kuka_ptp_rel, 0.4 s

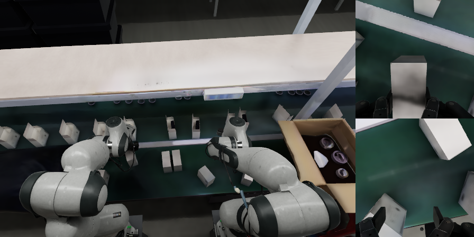R joints 1 -24 2 -165 5 135 15, 311 -280 151, -9 5 -99, -27 -96 -2, 77. L joints 10 -9 -20 -156 -6 147 -22, 394 252 128, 0 0 -100, 29 -96 0, 48. Camera -136 -19 1272, 55 -2 -83, -6 -100 -2

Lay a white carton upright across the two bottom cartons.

R: PTP_REL {A1 -10.32, A2 0.36, A3 -7.55, A4 0.77, A5 -7.04, A6 -2.66, A7 -6.12}
R: GRIP(76.4)
L: PTP_REL {A1 -0.04, A2 0.16, A3 0.03, A4 0.08, A5 0.09, A6 0.07, A7 -0.09}
L: GRIP(47.9)
